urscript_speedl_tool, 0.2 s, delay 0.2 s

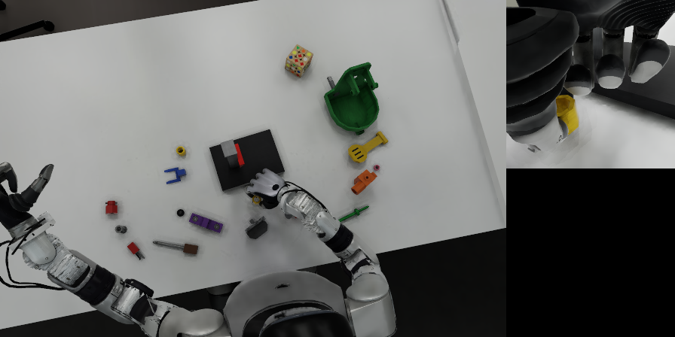R 10 840 125, -17 96 -21, 74 -1 -67, 21, tips -7 -81 132, -9 -116 132, 2 -77 89, 16 -82 84, 33 -86 75. L -375 503 143, 43 -15 89, -82 -48 32, 88, tips -15 47 136, -17 152 126, 3 80 84, 18 83 80, 32 84 73. Camera 864, 0 97 24, 100 0 0

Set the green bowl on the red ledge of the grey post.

speedl(in_tool([0.003, 0.001, 0.016, 0.00, 0.00, 0.00]), a=5) # right
rq_move(241) # right
set_thumb([0.000, 0.000, 0.000]) # right
set_index([0.000, 0.000, 0.000]) # right
set_middle([0.000, 0.000, 0.000]) # right
set_ring([0.000, 0.000, 0.000]) # right
set_little([0.000, 0.000, 0.000]) # right
speedl(in_tool([0.000, 0.000, 0.000, 0.00, 0.00, 0.00]), a=5) # left
rq_move(0) # left
set_thumb([0.000, 0.000, 0.000]) # left
set_index([0.000, 0.000, 0.000]) # left
set_middle([0.000, 0.000, 0.000]) # left
set_ring([0.000, 0.000, 0.000]) # left
set_little([0.000, 0.000, 0.000]) # left
